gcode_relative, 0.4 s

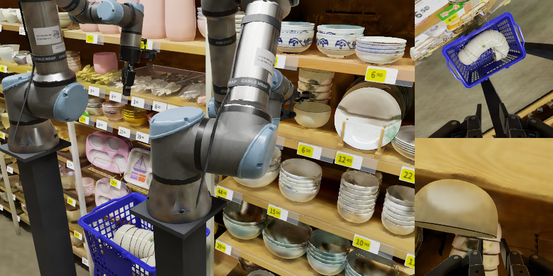R 690 -280 91, 89 8 -45, -16 98 -15, 28. L 357 253 110, -24 -3 -97, -50 -85 15, 29. Camera -569 -807 485, 75 55 -38, 59 -80 0

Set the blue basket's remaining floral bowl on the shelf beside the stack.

T1 G91 G1 X-9.7 Y-1.1 Z4.7 A0.0 B0.0 C0.0 S28.1
T2 G91 G1 X0.0 Y0.0 Z0.0 A0.0 B0.0 C0.0 S28.5
